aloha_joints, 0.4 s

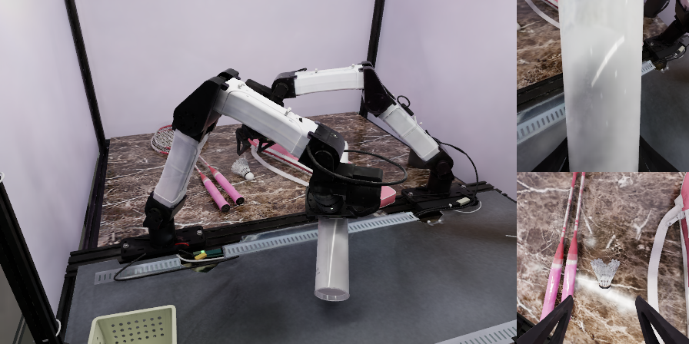R joints 67 139 130 -56 10 43, 275 104 102, 33 30 -90, 36 -92 -17, 79. L joints -126 115 91 -63 -43 -100, -133 15 125, 52 -43 -74, -47 -87 17, 62. Camera -764 375 618, 84 -24 -49, -28 -96 0
[-2.195, 2.006, 1.582, -1.095, -0.745, -1.737, 0.66, 1.176, 2.427, 2.275, -0.982, 0.180, 0.742, 0.83]

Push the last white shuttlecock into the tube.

[-2.195, 2.006, 1.582, -1.095, -0.745, -1.737, 0.59, 1.166, 2.518, 2.299, -0.910, 0.185, 0.727, 0.84]
